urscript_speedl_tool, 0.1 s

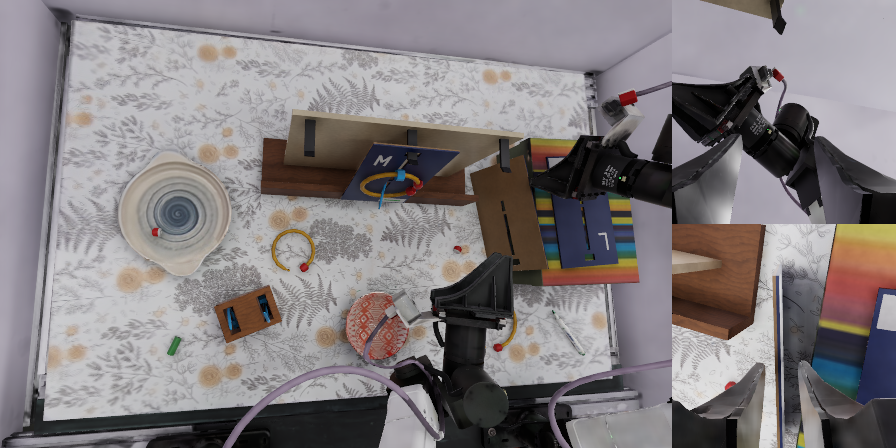R 485 558 162, -34 82 45, 94 30 16, 20. L 332 484 10, 6 -12 99, -36 -93 -9, 45. Camera 702, 19 97 12, 98 -19 0

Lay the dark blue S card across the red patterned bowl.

speedl(in_tool([-0.010, -0.005, 0.037, 0.00, 0.00, 0.00]), a=5) # right
rq_move(201) # right
speedl(in_tool([0.000, 0.000, 0.000, 0.00, 0.00, 0.00]), a=5) # left
rq_move(128) # left
